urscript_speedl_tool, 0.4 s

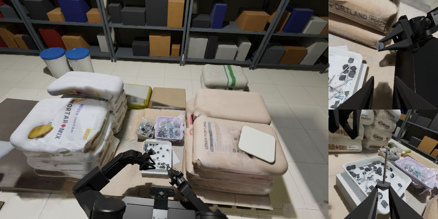R 59 1068 441, -58 13 80, 74 -34 59, 16. L -43 1016 440, 81 57 -10, 8 -28 -96, 31. Camera 1218, 2 73 68, 100 -3 0

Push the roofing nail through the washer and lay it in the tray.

speedl(in_tool([-0.042, 0.018, 0.032, -0.10, -0.39, 0.20]), a=5) # right
rq_move(255) # right
speedl(in_tool([-0.024, 0.006, -0.083, 0.00, 0.00, 0.00]), a=5) # left
rq_move(174) # left
